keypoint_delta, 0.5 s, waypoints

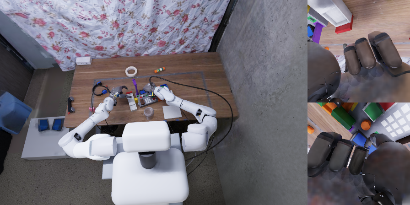R -72 1246 746, -3 100 8, 34 9 -94, 0, tips -37 -151 228, -39 -159 232, -20 -140 138, -1 -142 133, 16 -149 128. L -239 1218 732, 43 90 9, -44 13 89, 81, tips -95 118 213, -100 216 216, -43 152 124, -25 150 119, -8 162 111. Camera 1305, -1 88 47, 100 1 0

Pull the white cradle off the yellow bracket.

R500500500500499500500499500t500500500 L575515469409512483384539481t500501500i501499500
